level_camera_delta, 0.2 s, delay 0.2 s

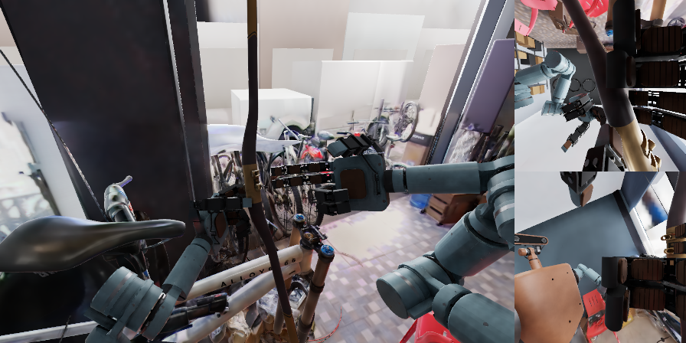R 96 175 363, -72 -32 -62, 62 -70 -36, 142, tips -78 -43 124, -125 -203 92, -99 -214 90, -14 -81 61, 5 -92 53. L -10 289 444, 95 -24 -18, 25 29 92, 32, tips -72 81 102, -78 128 113, -50 129 109, -12 82 60, 8 92 53. Base. Head -15 25. Camera 1697, 0 44 90, 100 1 0

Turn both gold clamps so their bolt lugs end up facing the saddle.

R500502496500499499503t500499500i500501501m500501501r500500501l500500500 L500501500500500500468t500500500m500500500l500500500 E500501
